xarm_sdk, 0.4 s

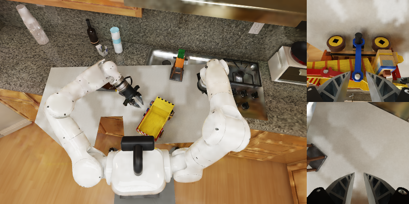R 438 -350 225, 32 -11 -94, -89 -39 -25, 17. L 374 -1 155, -35 -60 -72, 87 -49 -2, 25. Camera -117 -39 1085, 48 -3 -88, -3 -100 2
right.set_servo_cartesian([437.6, -350.4, 225.0, -165.0, -12.7, -69.8])
right.set_gripper_position(165)
left.set_servo_cartesian([373.5, -0.9, 155.4, -178.8, 44.0, 61.7])
left.set_gripper_position(249)

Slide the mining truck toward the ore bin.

right.set_servo_cartesian([387.0, -372.7, 218.4, -164.5, -9.6, -74.0])
right.set_gripper_position(490)
left.set_servo_cartesian([409.9, -16.3, 180.1, -189.4, 42.7, 57.0])
left.set_gripper_position(259)
